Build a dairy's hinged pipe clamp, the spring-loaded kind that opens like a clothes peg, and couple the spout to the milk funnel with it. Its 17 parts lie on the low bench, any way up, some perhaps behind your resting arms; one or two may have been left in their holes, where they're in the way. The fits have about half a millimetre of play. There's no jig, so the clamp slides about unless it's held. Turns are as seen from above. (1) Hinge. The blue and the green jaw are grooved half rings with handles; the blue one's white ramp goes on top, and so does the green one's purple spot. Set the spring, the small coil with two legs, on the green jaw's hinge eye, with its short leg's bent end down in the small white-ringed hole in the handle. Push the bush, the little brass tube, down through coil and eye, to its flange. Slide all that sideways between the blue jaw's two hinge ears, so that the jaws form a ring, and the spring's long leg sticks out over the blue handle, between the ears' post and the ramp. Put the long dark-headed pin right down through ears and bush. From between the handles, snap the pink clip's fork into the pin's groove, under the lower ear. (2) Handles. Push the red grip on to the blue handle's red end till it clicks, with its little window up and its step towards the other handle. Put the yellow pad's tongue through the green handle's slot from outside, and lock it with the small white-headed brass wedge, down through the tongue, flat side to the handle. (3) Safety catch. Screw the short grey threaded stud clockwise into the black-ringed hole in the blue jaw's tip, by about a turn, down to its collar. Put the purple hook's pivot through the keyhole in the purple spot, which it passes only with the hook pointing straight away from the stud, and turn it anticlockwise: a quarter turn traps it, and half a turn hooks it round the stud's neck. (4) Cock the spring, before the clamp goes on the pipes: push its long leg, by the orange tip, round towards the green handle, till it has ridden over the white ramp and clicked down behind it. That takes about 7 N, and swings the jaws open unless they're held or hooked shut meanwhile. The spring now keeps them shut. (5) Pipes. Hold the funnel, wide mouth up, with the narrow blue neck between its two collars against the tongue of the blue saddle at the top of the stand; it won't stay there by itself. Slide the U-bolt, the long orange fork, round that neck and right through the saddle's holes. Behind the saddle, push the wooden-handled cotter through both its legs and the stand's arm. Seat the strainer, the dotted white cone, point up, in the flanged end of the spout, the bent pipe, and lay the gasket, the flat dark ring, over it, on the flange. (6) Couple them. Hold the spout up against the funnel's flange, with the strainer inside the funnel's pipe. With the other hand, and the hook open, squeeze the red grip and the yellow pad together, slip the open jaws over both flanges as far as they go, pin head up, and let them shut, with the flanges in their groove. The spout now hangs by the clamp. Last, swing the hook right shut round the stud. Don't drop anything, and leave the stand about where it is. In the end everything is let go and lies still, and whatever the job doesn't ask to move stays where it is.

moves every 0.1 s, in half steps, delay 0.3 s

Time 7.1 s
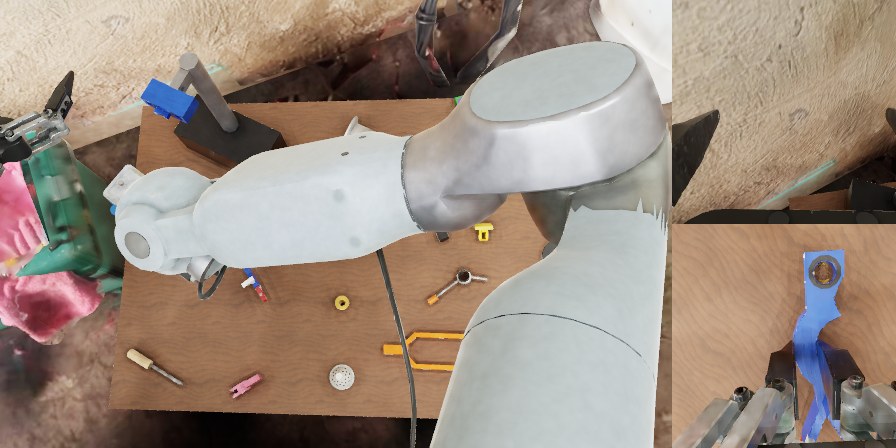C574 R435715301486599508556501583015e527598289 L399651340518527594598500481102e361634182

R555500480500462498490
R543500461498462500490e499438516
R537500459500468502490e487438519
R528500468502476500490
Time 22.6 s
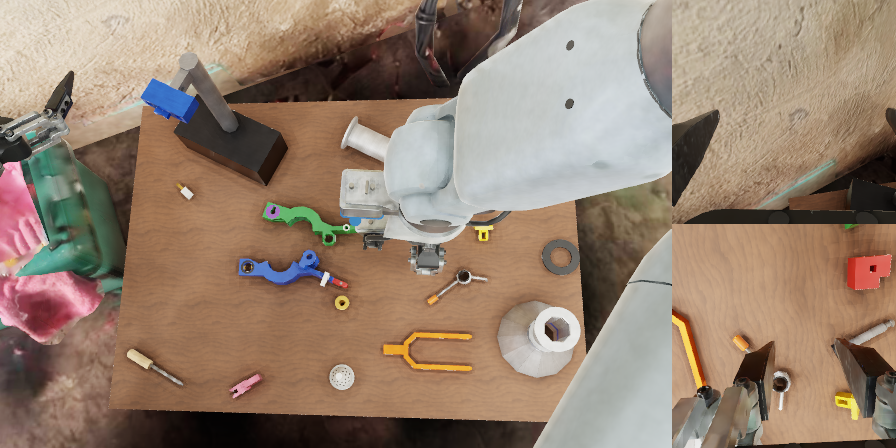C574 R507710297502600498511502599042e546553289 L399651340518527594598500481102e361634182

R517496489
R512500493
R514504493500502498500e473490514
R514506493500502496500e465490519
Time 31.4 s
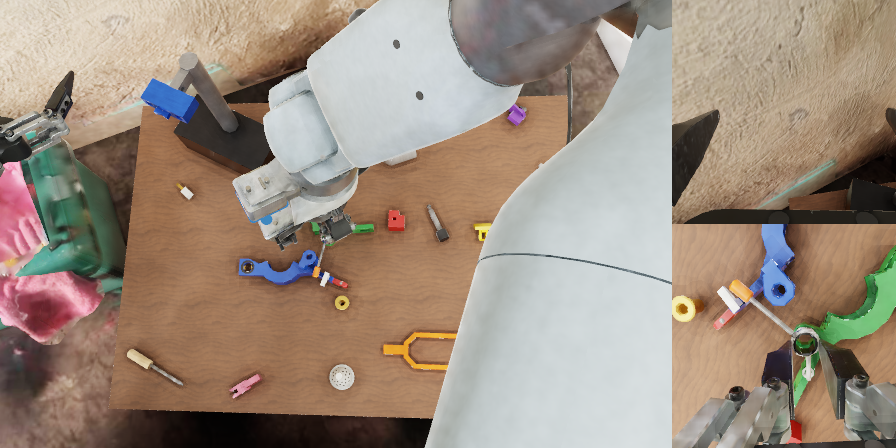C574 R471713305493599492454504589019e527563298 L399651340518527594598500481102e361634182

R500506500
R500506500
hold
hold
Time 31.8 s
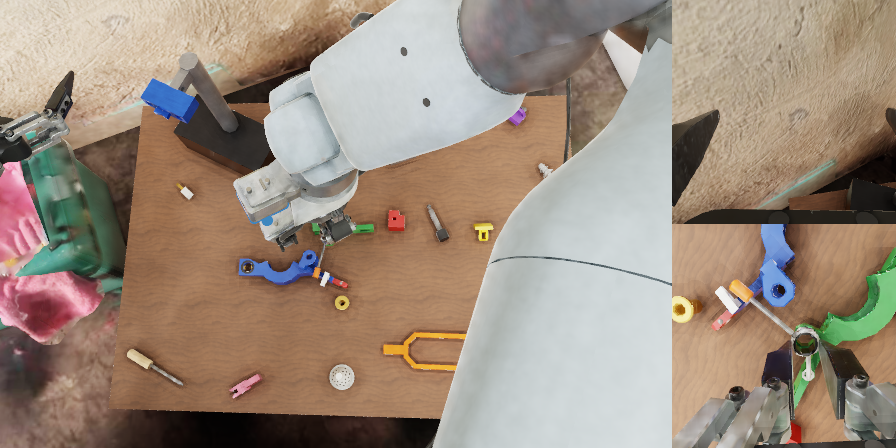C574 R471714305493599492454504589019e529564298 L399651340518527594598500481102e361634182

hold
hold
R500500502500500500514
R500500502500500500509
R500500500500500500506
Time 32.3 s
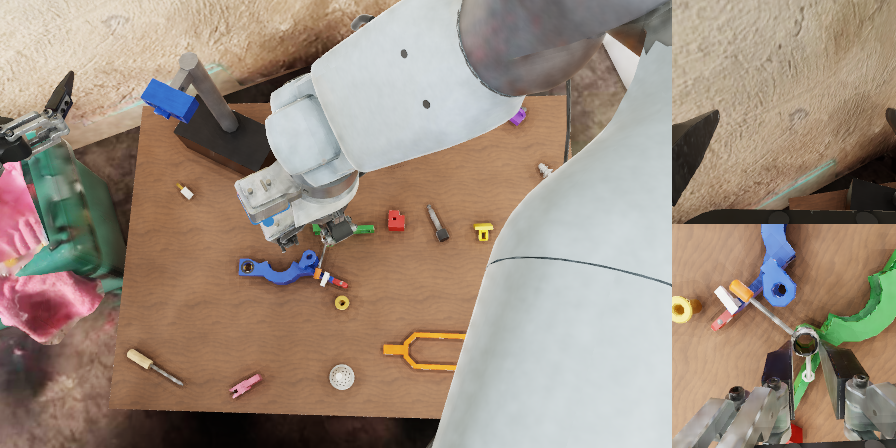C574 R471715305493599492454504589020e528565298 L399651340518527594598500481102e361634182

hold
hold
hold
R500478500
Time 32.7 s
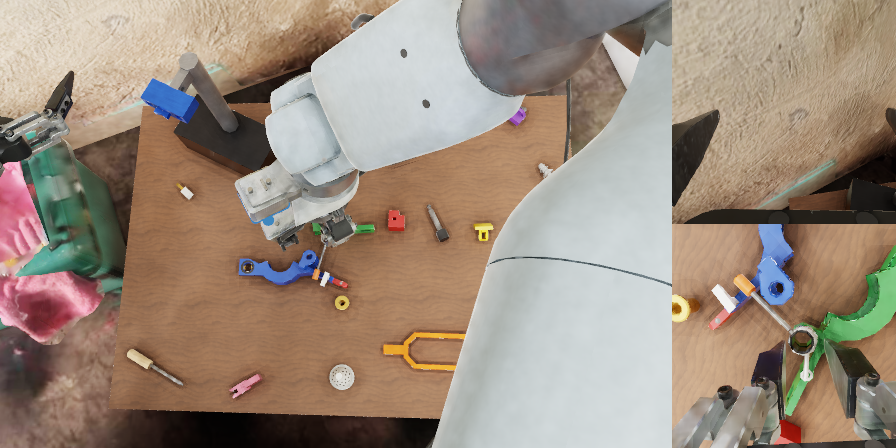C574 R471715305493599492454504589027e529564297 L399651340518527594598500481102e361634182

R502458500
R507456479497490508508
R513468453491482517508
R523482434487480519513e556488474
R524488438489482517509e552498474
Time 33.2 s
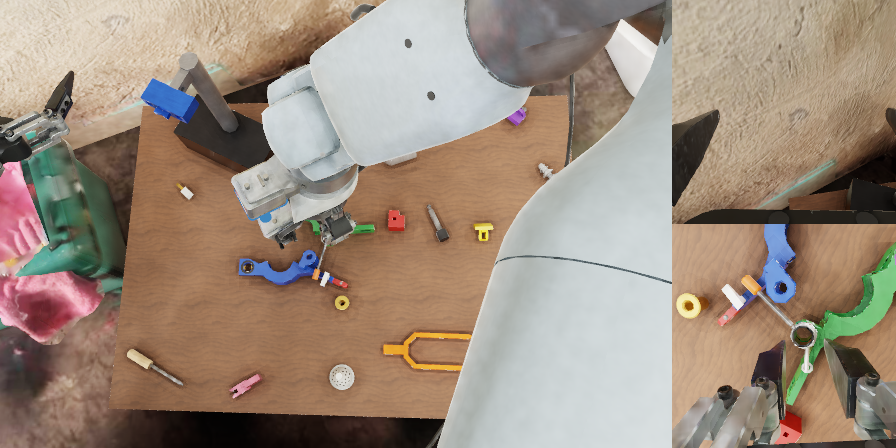C574 R471708302488599490449503586031e533561296 L399651340518527594598500481102e361634182

R515492459493490511506
R510494465493490509500
R510492467495488510500
R514494467495490508500
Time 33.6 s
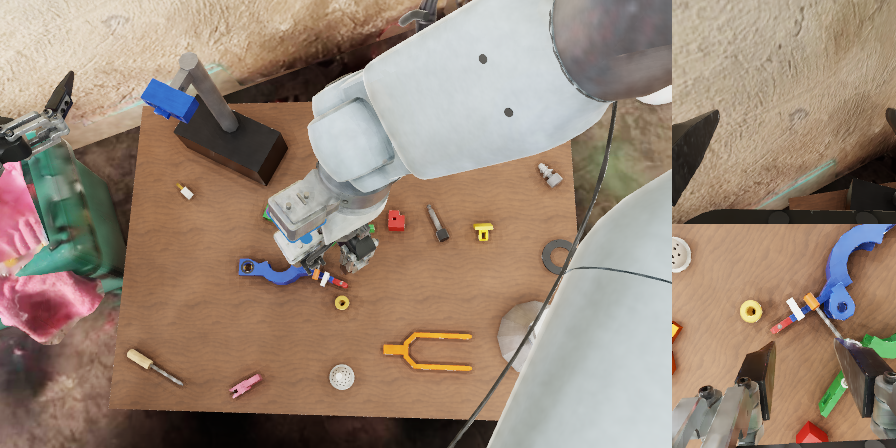C574 R474706293480596482441503580042e540559292 L399651340518527594598500481102e361634182

R510494473494494506500
R509496481496496504500
R507502485498496504500
R505508488
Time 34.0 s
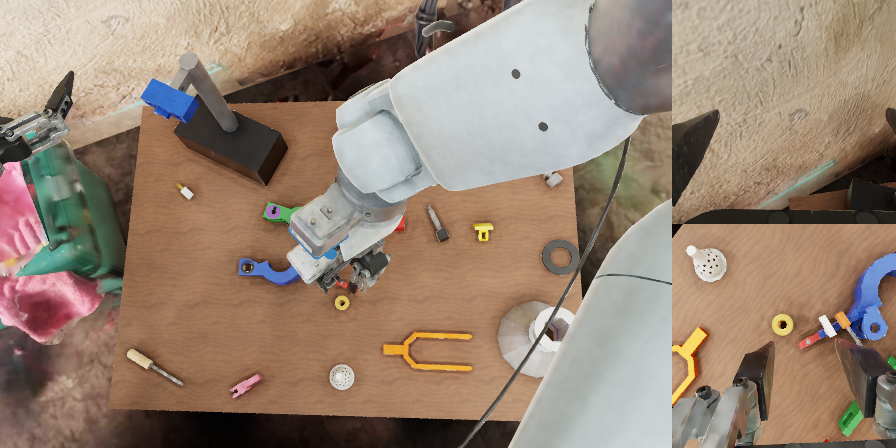C574 R475705287475594477435501576042e543558291 L399651340518527594598500481102e361634182

R503510488498498502500
R505512486498496502500
R505512488498498504500e510514493
R505508492e510512493
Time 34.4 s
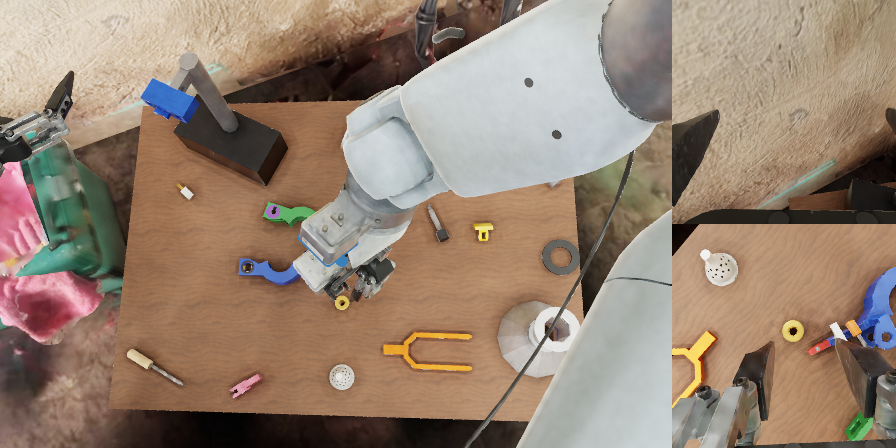C574 R475706284474593476432500574042e545559290 L399651340518527594598500481102e361634182

R502502498
hold
hold
hold
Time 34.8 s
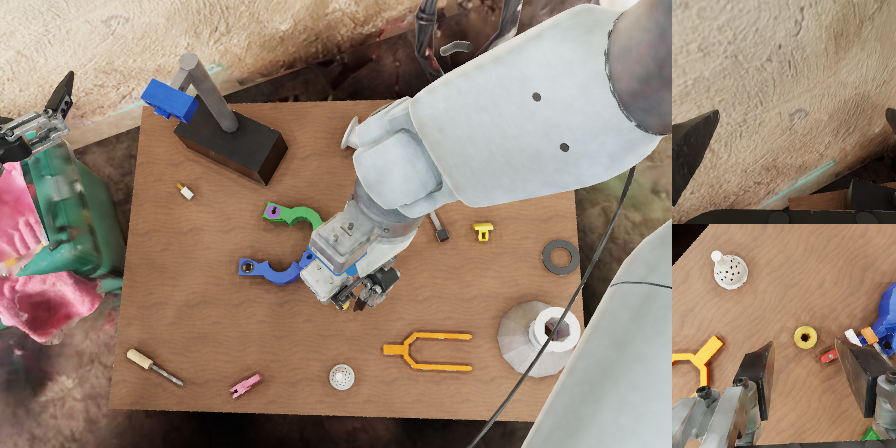C574 R476707283472593475432500573042e546561289 L399651340518527594598500481102e361634182

hold
R500514500500500500490
R498526498500498500490
R496528496500498498493
R496520498
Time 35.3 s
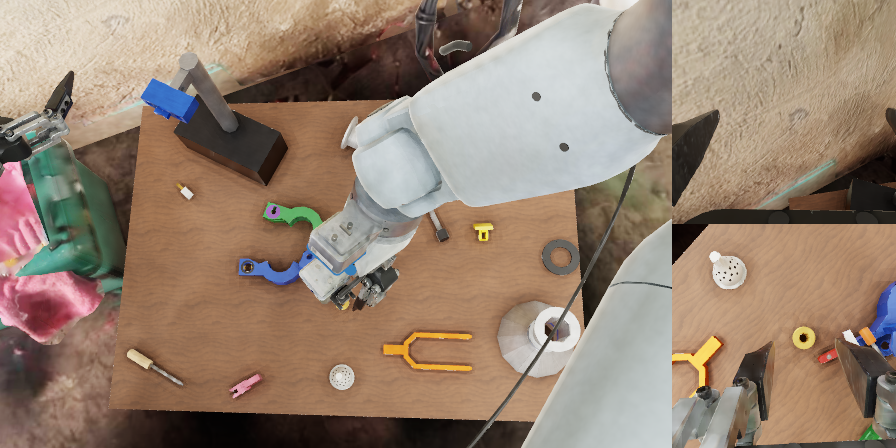C574 R476708283472593475432499573040e545562290 L399651340518527594598500481102e361634182

R496516500
R498516500
R498516498
R498516498
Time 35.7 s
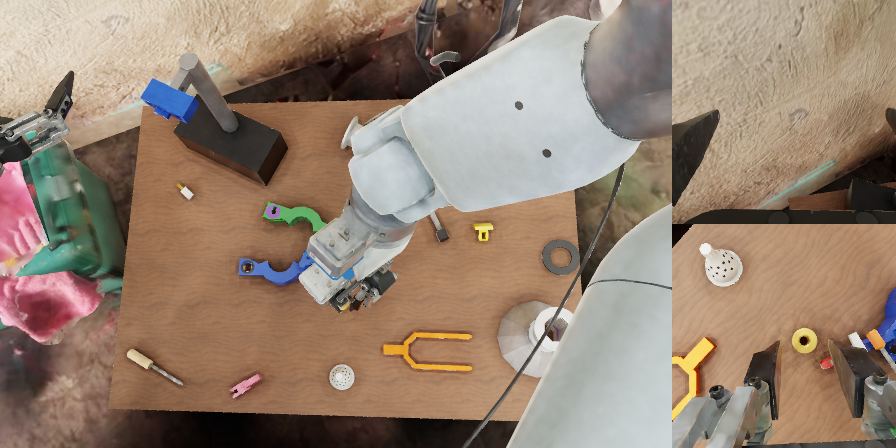C574 R475712282473593475431500573033e543565291 L399651340518527594598500481102e361634182

R498514498
R498510500
R498508500
R498504500
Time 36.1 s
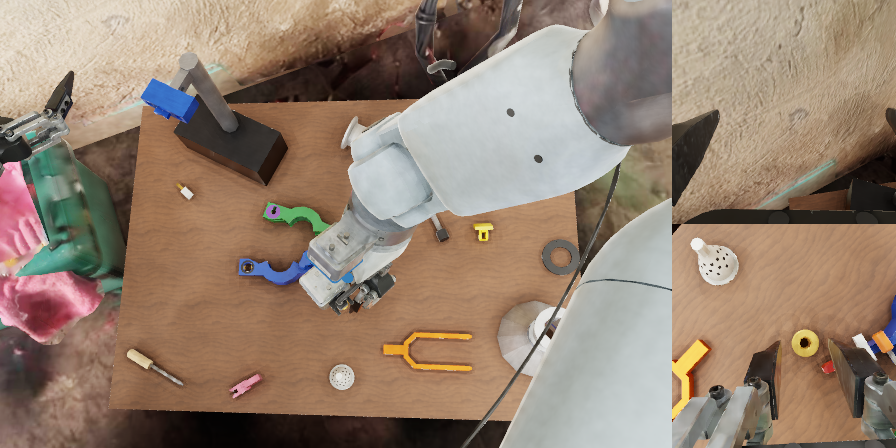C574 R475715282473593475432500573033e542567291 L399651340518527594598500481102e361634182

hold
R500500500500500500475
R500500500500500500475
R500500500500500500484
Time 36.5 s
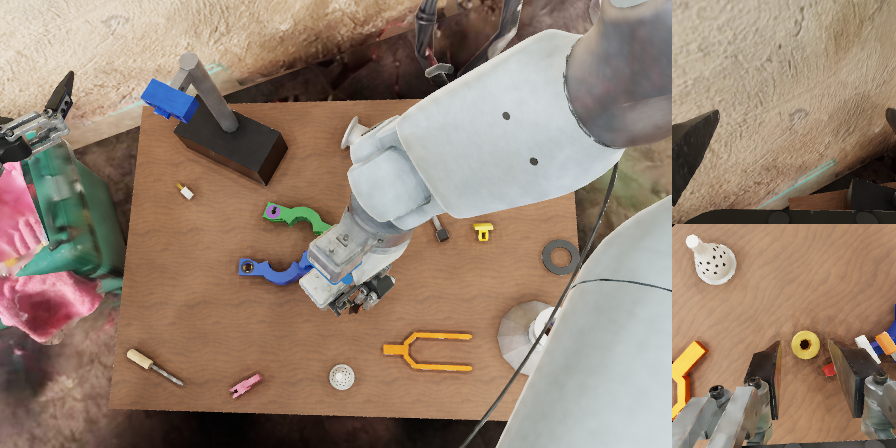C574 R475716282473593475432500573033e542568291 L399651340518527594598500481102e361634182

R500500500500500500490
R500500500500500500490
R500500500500500500490
hold
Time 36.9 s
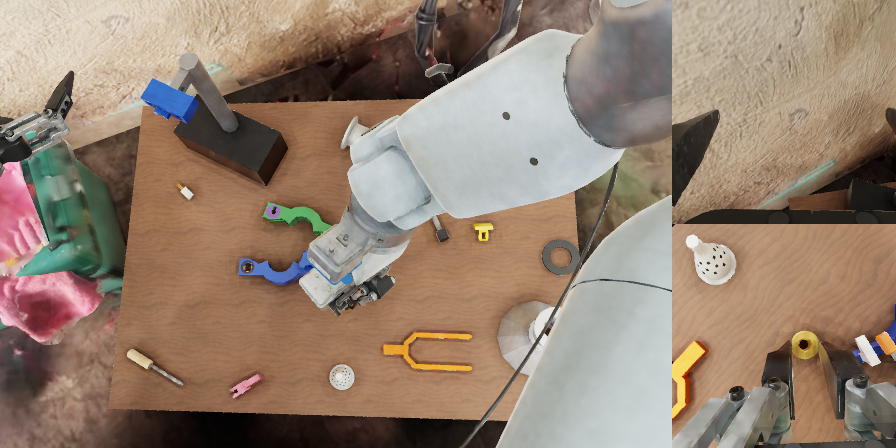C574 R475716282473593475432500573019e542567291 L399651340518527594598500481102e361634182

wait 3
R499474508500496500490
R497446516500494500490
R489434547500488502490
R485438567500482502490
R484466577504486500490
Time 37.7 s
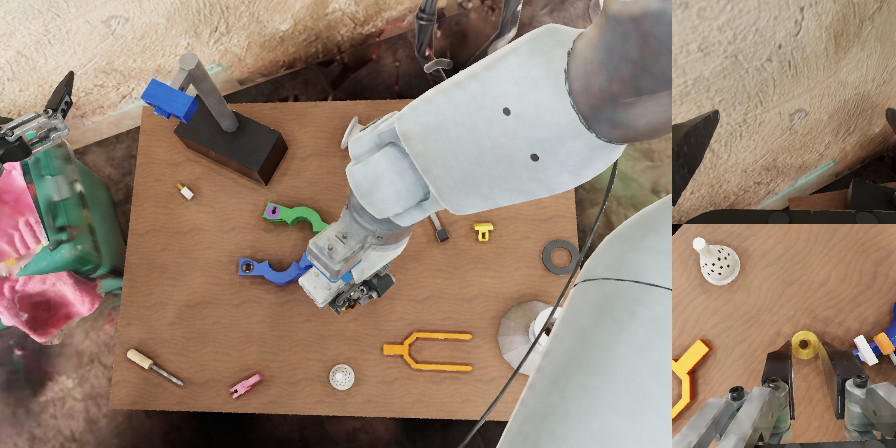C574 R475711283474593474430501571019e541565292 L399651340518527594598500481102e361634182

R489488565504490500490e483504509
R493500545500492500490e488514507
R493502537
R492500531500496500490
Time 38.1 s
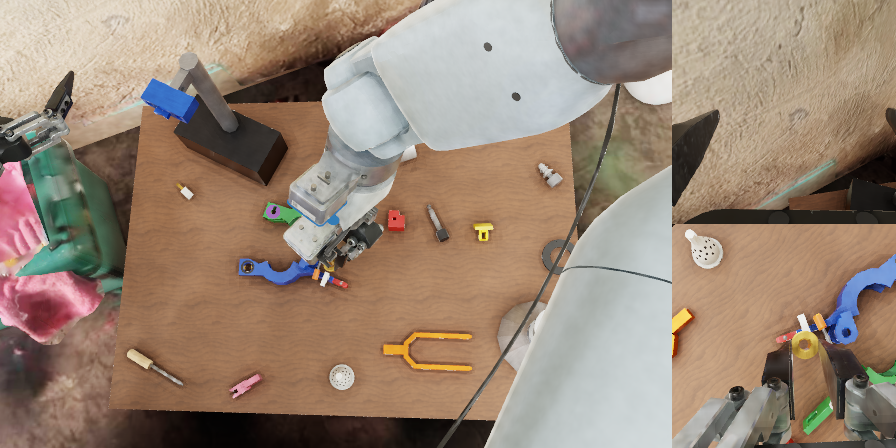C574 R472703295477593471423500563019e538559293 L399651340518527594598500481102e361634182

R496500522
R495506516500498500490
R497510512500498500490
R497510510
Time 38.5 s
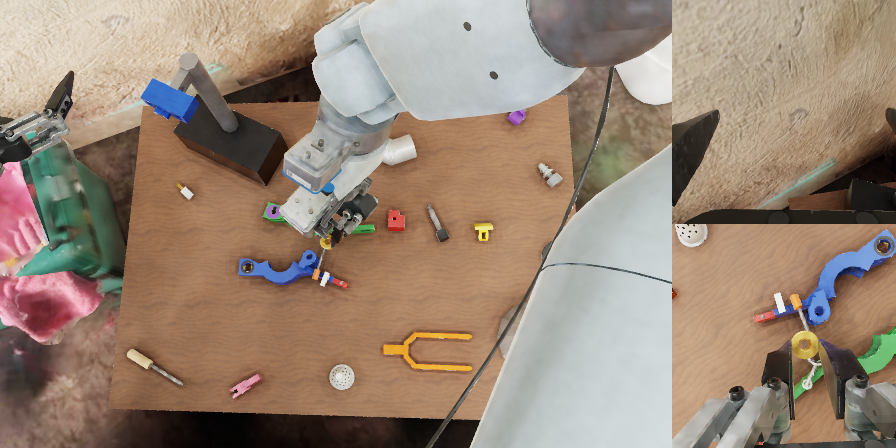C574 R471703301477593470421500561019e535561295 L399651340518527594598500481102e361634182

R499510510500498500490
R499510510
R499508508500498500490
R498504504
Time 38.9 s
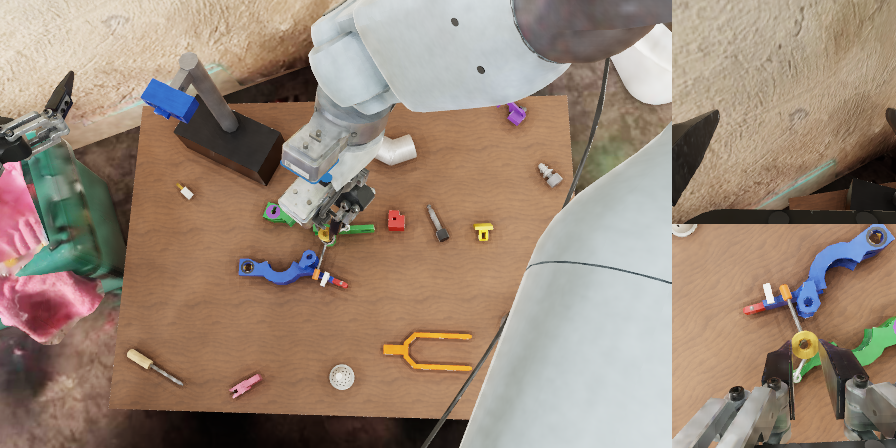C574 R470705303477593470420500560019e534562296 L399651340518527594598500481102e361634182

hold
hold
hold
R500502496
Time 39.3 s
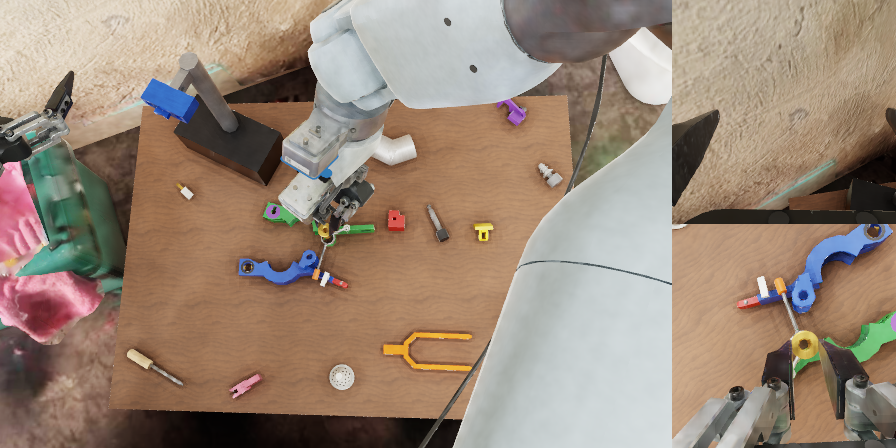C574 R470706304478593470420500560019e533563296 L399651340518527594598500481102e361634182

R500506494
R500506496
R500506496
R502506500
R502506500
R502506500
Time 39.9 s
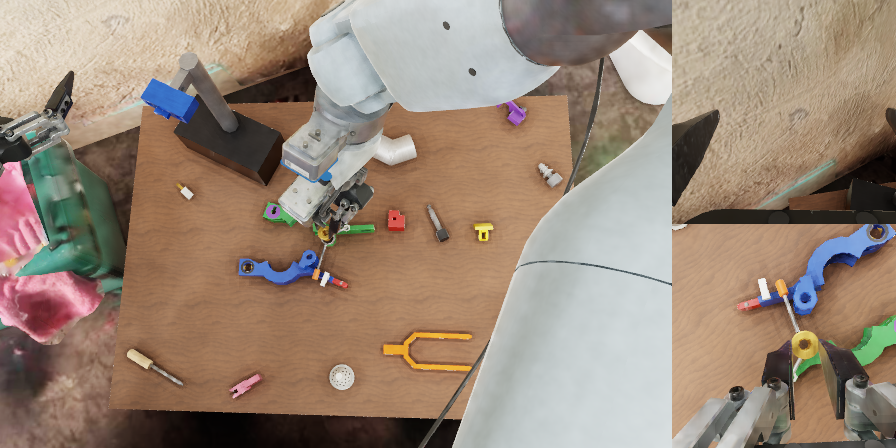C574 R470707303478593470419500559019e533564296 L399651340518527594598500481102e361634182

R500506500
R502508500
R502508502
R502508502
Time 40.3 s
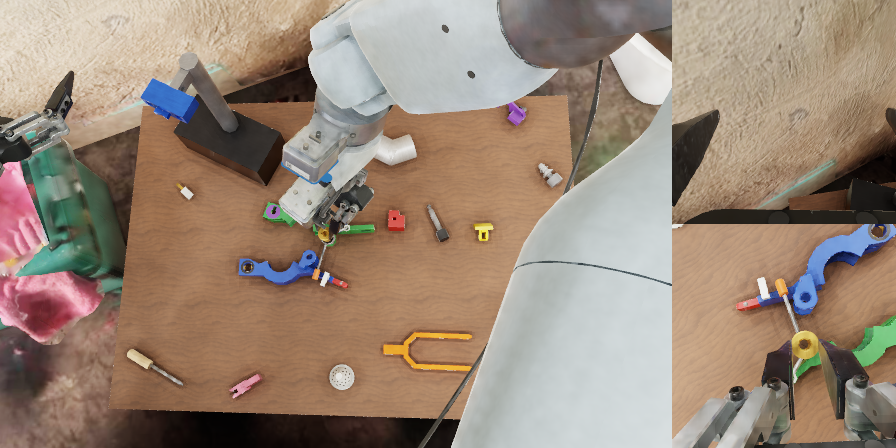C574 R470708303478593470419500559019e532565296 L399651340518527594598500481102e361634182

R502508502
R502508500
R502508500
R502506500
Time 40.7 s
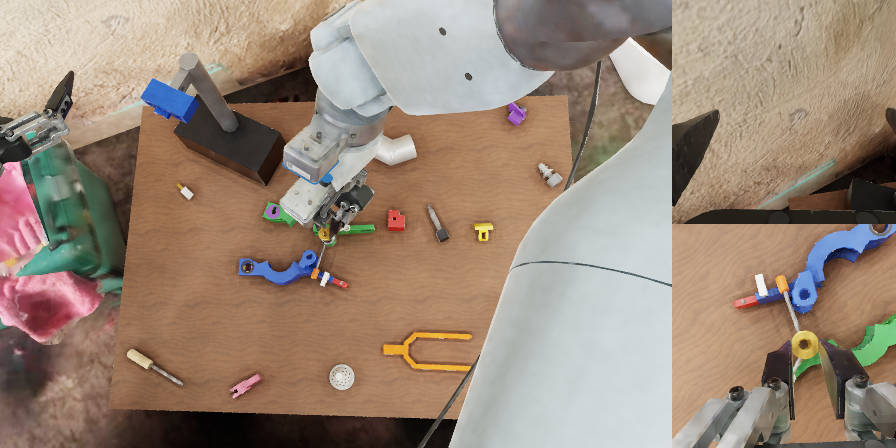C574 R470709304478593470419500559019e532566296 L399651340518527594598500481102e361634182

R502506500
R502508500e506512496
R502508500e508514495
R500508500
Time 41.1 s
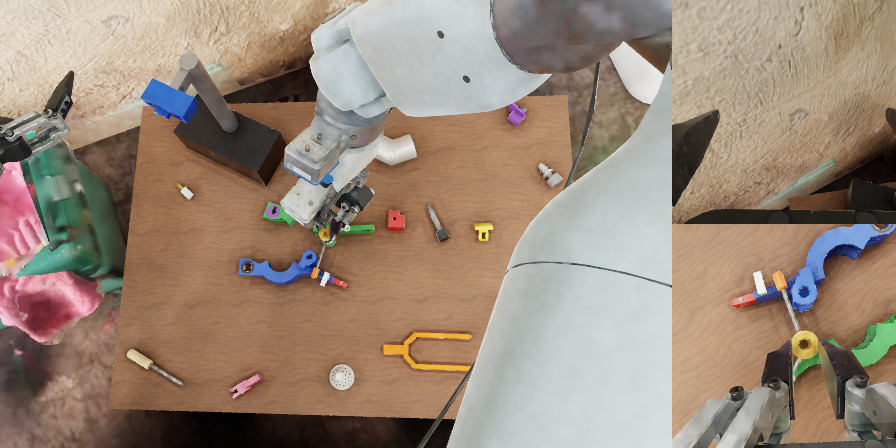C574 R470710304478593470419500559019e532567296 L399651340518527594598500481102e361634182

R502510502
R502512502
R500512502
R500508500
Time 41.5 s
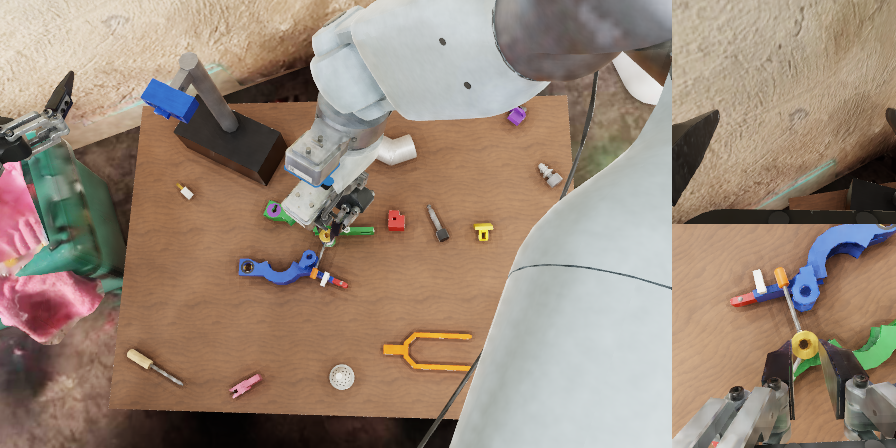C574 R470712304478593470419500559019e532569296 L399651340518527594598500481102e361634182

hold
hold
hold
R500502500500500500514
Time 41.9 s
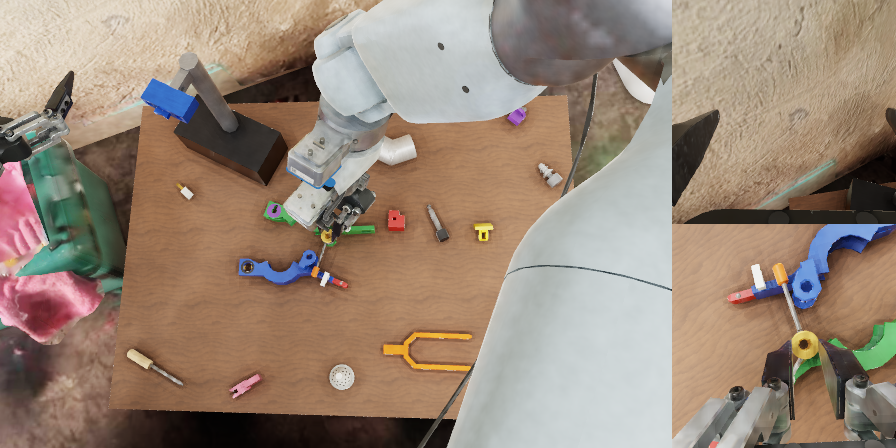C574 R470713304478593469419500559019e532570296 L399651340518527594598500481102e361634182

R500502500500500500509
R500502500500500500506
hold
hold
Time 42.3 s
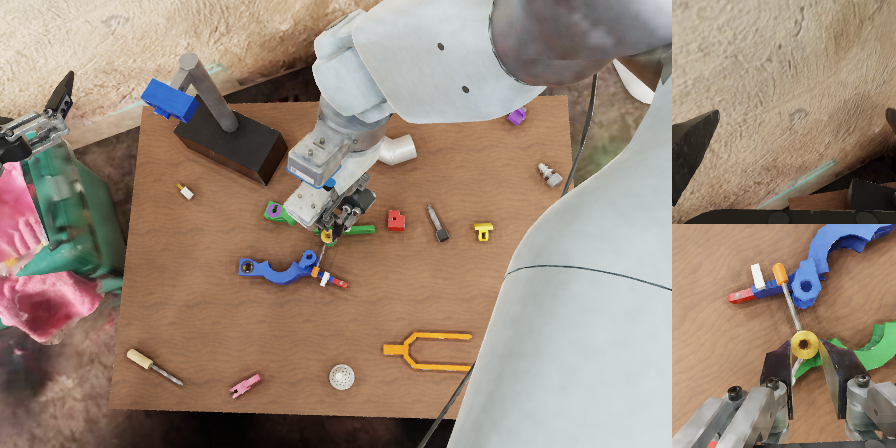C574 R470713304478593469419500559027e532570296 L399651340518527594598500481102e361634182

hold
R504474504
R507448508500502498500
R501458512501518492500
R495482510501532488500
R494494498499534486505
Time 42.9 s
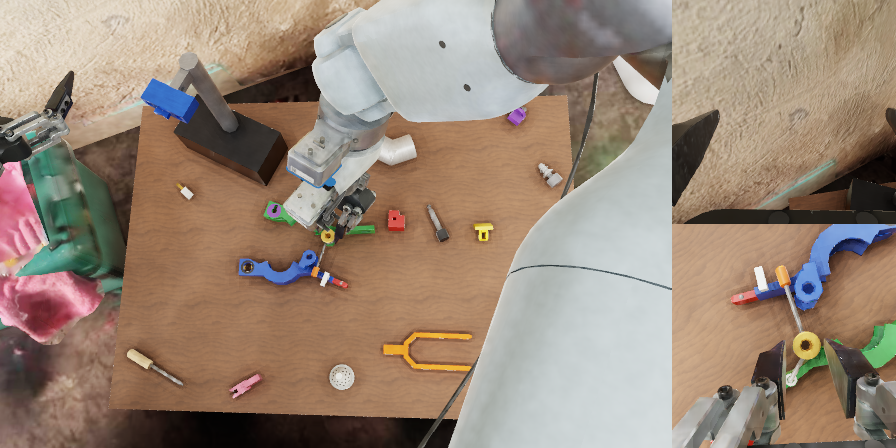C574 R471709304478593469420501560027e533568296 L399651340518527594598500481102e361634182

R494494502499534486505
R492492503499534488506e514506493
R494494504499534486500e516508493
R492496501499534488500
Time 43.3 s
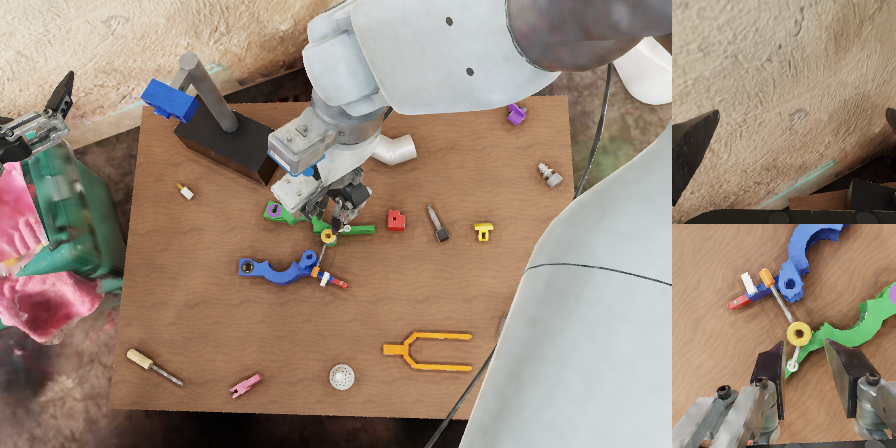C574 R470707307482595476440508579031e535565295 L399651340518527594598500481102e361634182

R488494499499534488500
R492494501499534488500
R490496501501534490500
R492496501501536490500
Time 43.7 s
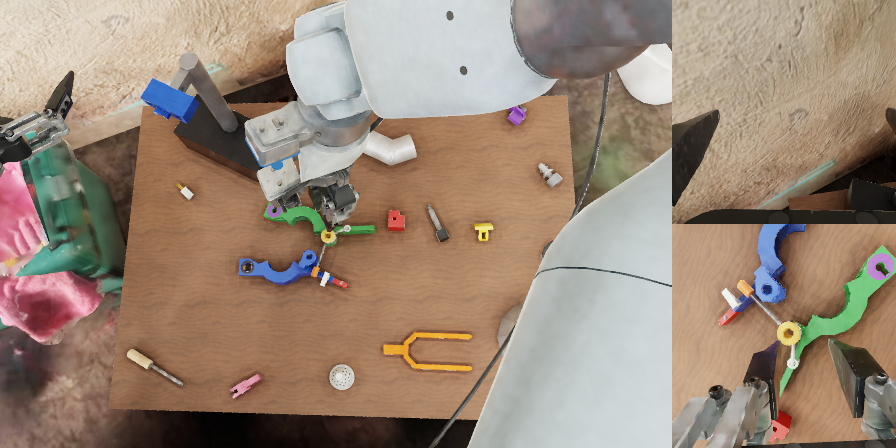C574 R470706308485597480460513591034e536566294 L399651340518527594598500481102e361634182

R492496499501536490500
R490496501501534492508
R490496501501534492508
R492496501501536490507e494498502
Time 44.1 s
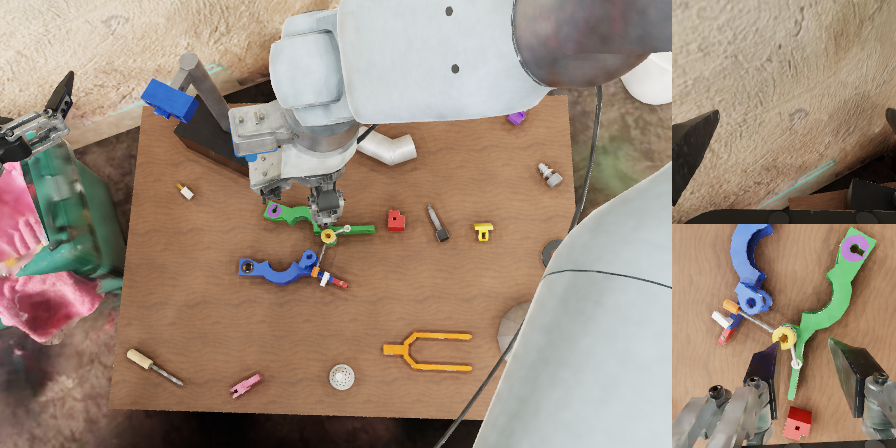C574 R469706310489598485489514599035e538568293 L399651340518527594598500481102e361634182

R490494501501536492500e475476514
R496494502503534490500
R502496506505534490500
R502498504505534492500
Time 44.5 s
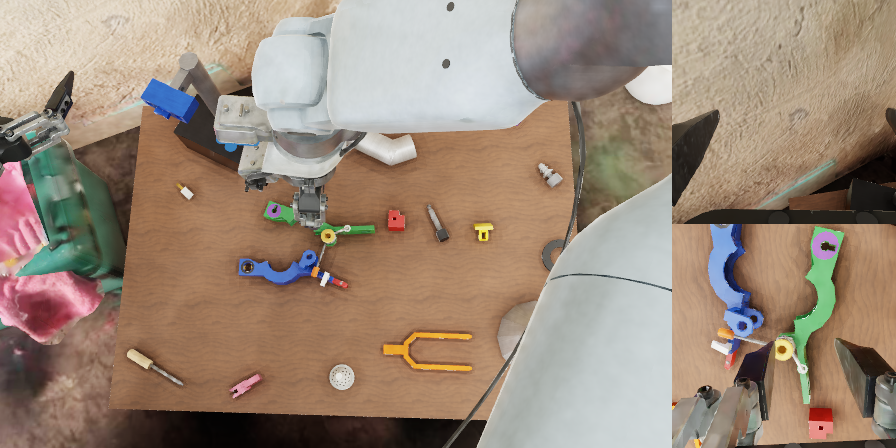C574 R467705311492599489518512598042e536567294 L399651340518527594598500481102e361634182

R502496502503534492500e473474512
R500496502503534492500e477482510
R498496506505534492500
R496496502506534494500
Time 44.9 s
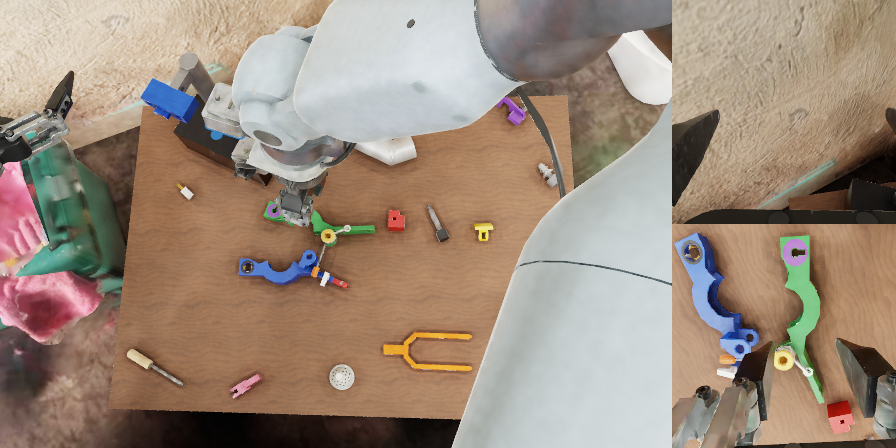C574 R467705312495600494544507590042e532564296 L399651340518527594598500481102e361634182

R490496499504534494500e480492507
R492504497502524496500e467482512
R500510504504510496500
R506514504502508498500
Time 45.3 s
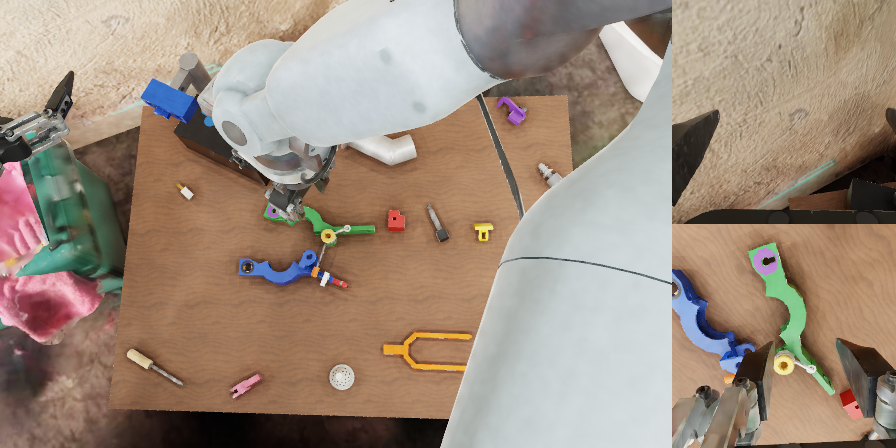C574 R466704313499600498565502576042e529563298 L399651340518527594598500481102e361634182

R502514500500510498500e476492508
R502508498500506498500e476488508
R504500504
R504498504
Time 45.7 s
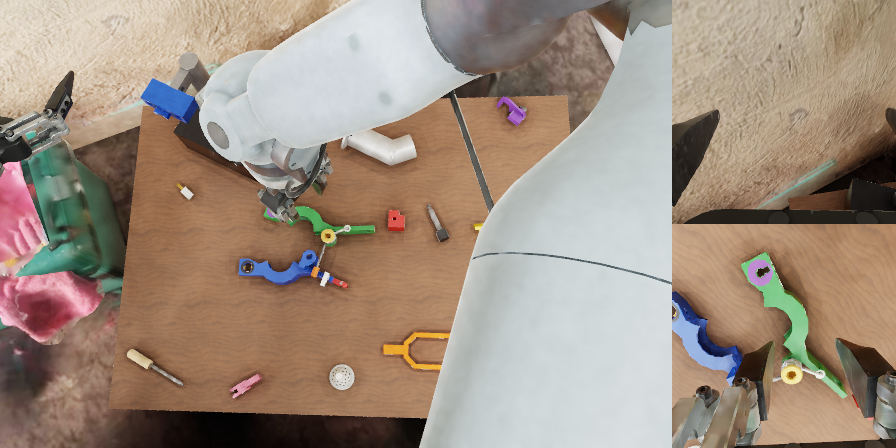C574 R466707313500600499569501572042e525562299 L399651340518527594598500481102e361634182

hold
hold
hold
hold
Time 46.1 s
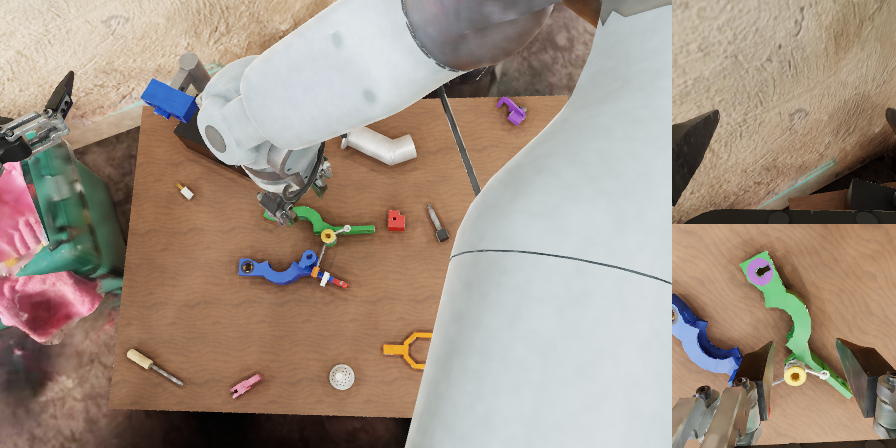C574 R467707313501600500569499572042e522561299 L399651340518527594598500481102e361634182

hold
R500520500500500502485
R500536500500500502485
R504540496498500498489
R500530496
R500522498
R502520498
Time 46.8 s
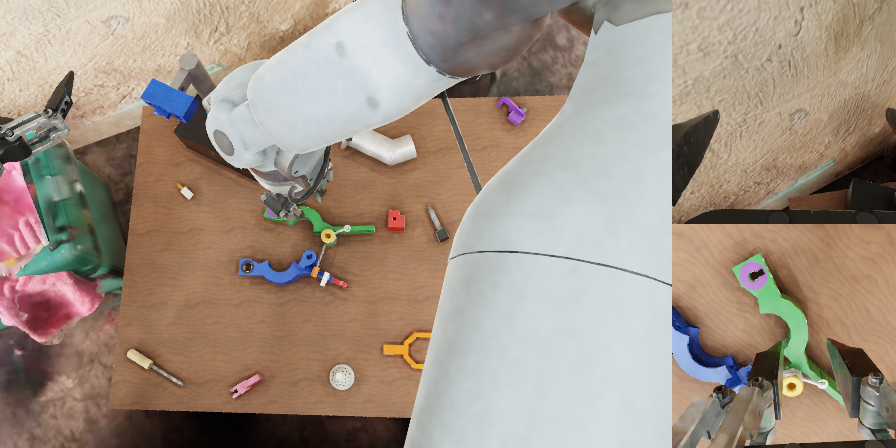C574 R467712314501600499570500572028e522564300 L399651340518527594598500481102e361634182

R500520498e486506503
R500518498e484506503
R502516498
R500516498
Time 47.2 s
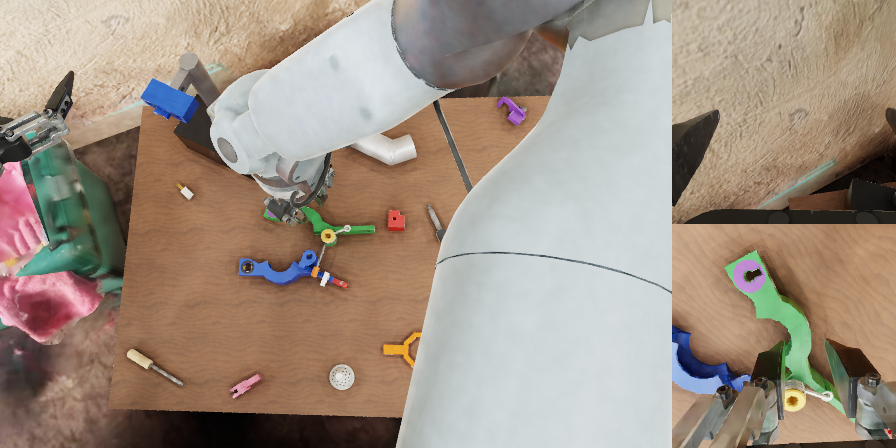C574 R467715314501600499569500572028e520567300 L399651340518527594598500481102e361634182

R498512498
R500508498
R500506498
R500504498
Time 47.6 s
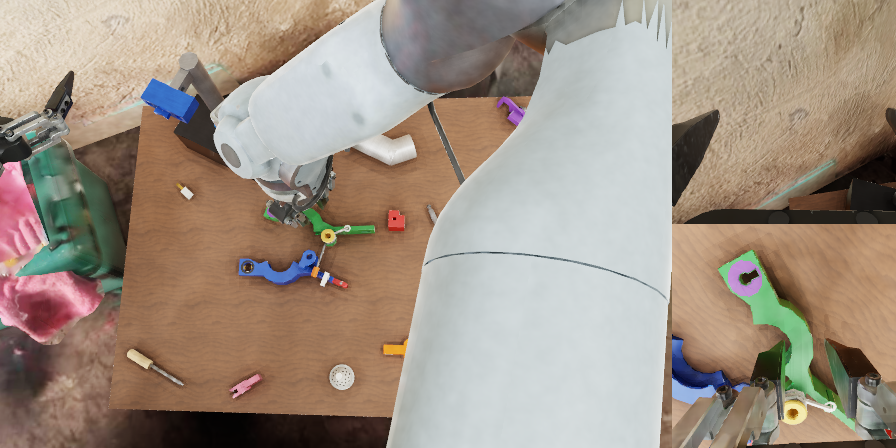C574 R467718314501600499569500572028e518568300 L399651340518527594598500481102e361634182

R500502498500500500473
R500502498500500500473
R500502498500500500483
R500502498500500500487
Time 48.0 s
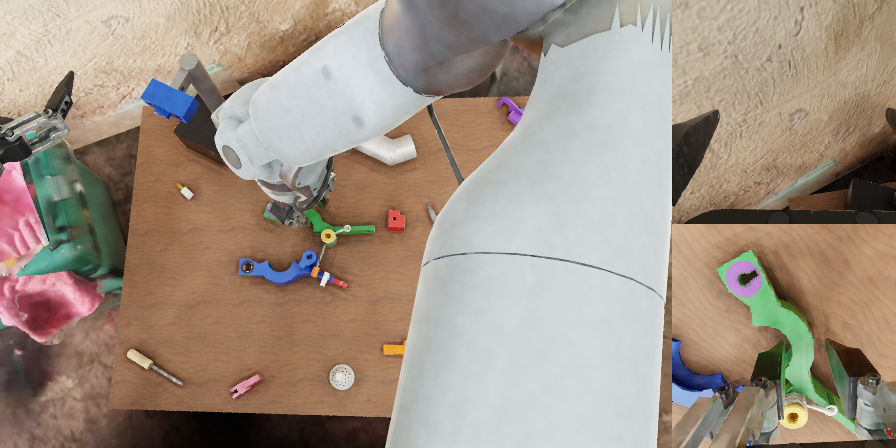C574 R467718314501600499570500572018e518569300 L399651340518527594598500481102e361634182

R500502498500500500487
R500502498500500500487
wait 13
R495502492500494500490
R491502487500488500490
R487502483500486500490
R484502479498486502490
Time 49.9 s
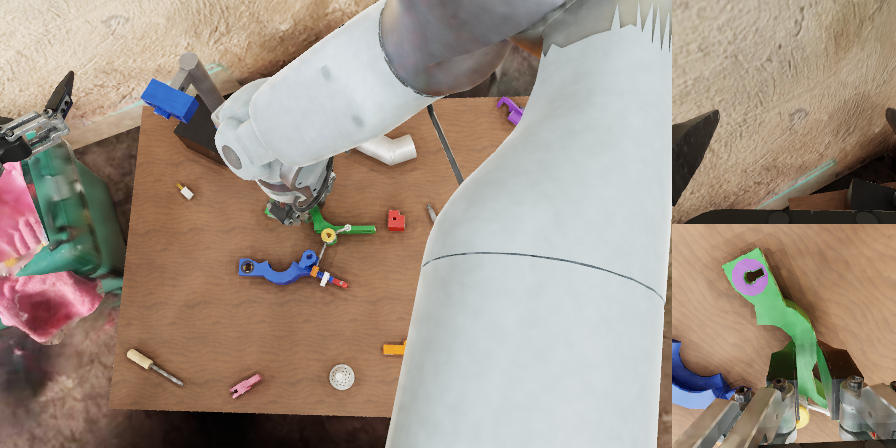C574 R467718314501600500569499573015e518569300 L399651340518527594598500481102e361634182

R482502475496486502490
R484502473496486500490
R484502473498488500490
R486502473498490500490
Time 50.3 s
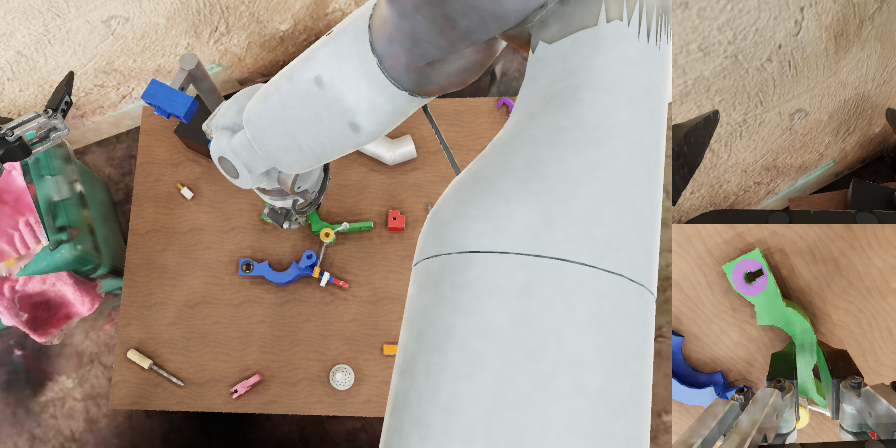C574 R465718313501600501561498580015e516568301 L399651340518527594598500481102e361634182

R488502477496490500490
R488502475496490500490
R488502477498490500490
R490502477498490500490
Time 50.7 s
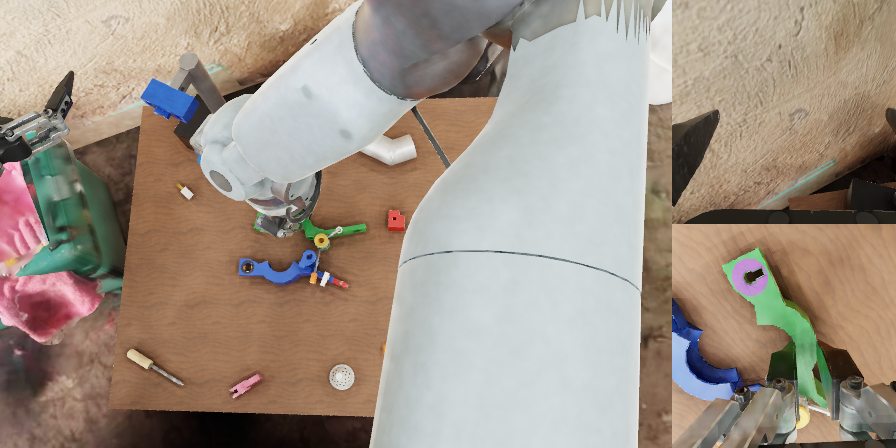C574 R462718310501600501555498584015e513568301 L399651340518527594598500481102e361634182

R488502475496490500490
R488502475496490500490
R488502473496490500490e500508500
R490502475496490500490e500508500
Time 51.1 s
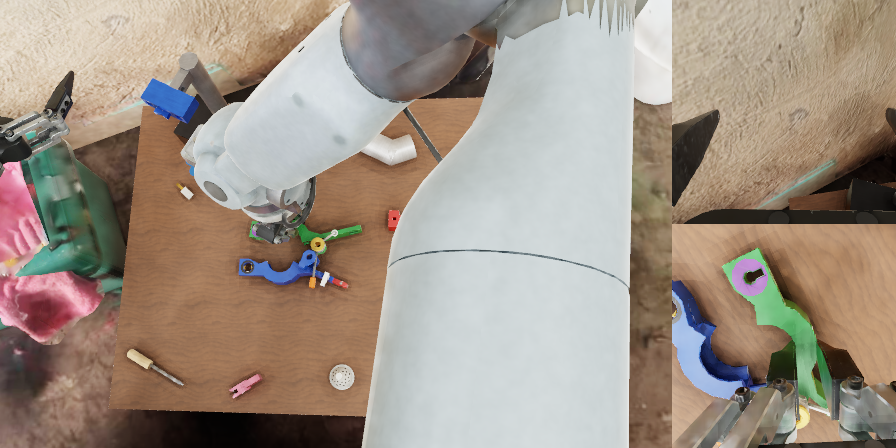C574 R461718309501600502550498586015e512568301 L399651340518527594598500481102e361634182

R490502477496492500490
R493502480498494500490
R495502484
R497502486
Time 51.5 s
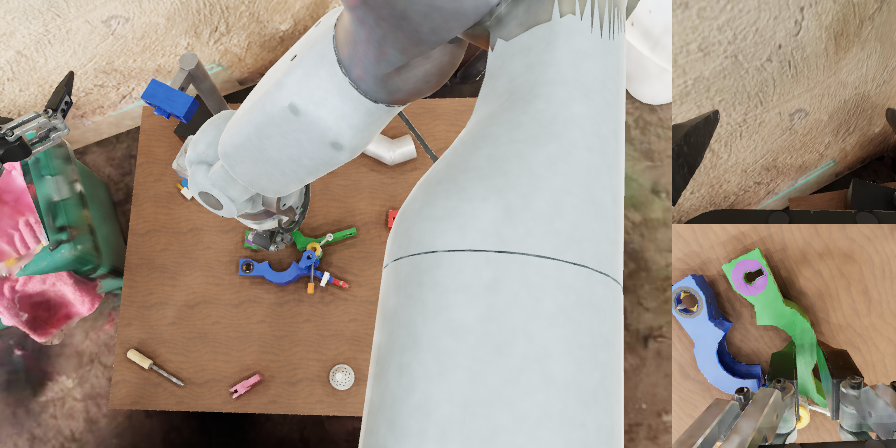C574 R459718306501600501544499590015e511568301 L399651340518527594598500481102e361634182

R497502486498496500490
R495502486
R495502486
R497502486
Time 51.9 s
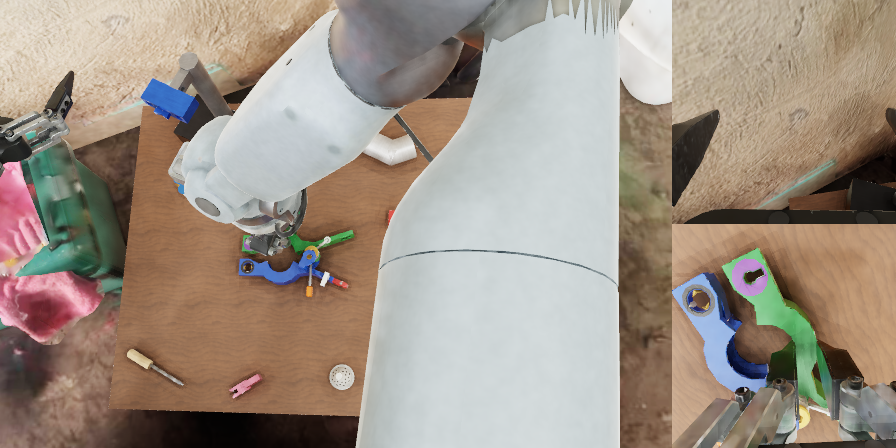C574 R458718306501600501543498590015e511568302 L399651340518527594598500481102e361634182

R497502486
R497502488
R499502488
R499502488
R499502488
R499502488
R499502490
R499502492
R500502494
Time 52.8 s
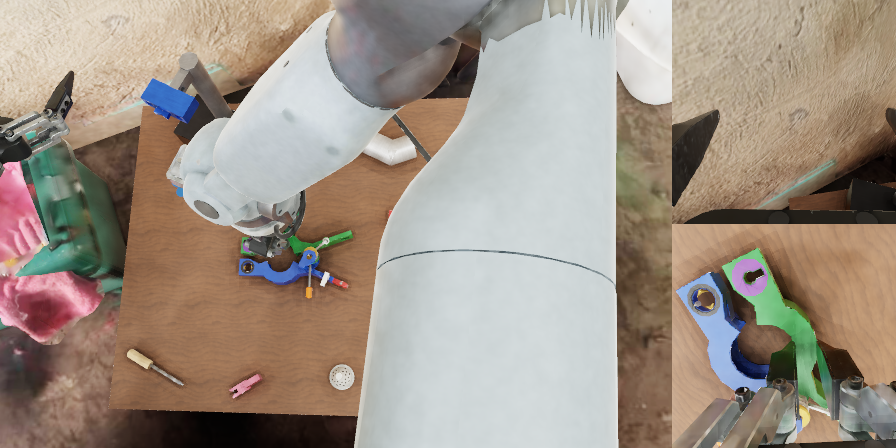C574 R458718305501600501542498591015e510568302 L399651340518527594598500481102e361634182

R500502494
R500502494
R500502494
R500502494
R500502494
R500502494
R500502494
R500502494
R500502494
R499502492
R501502492
R501502490
R501502490
R501502490
R501502492
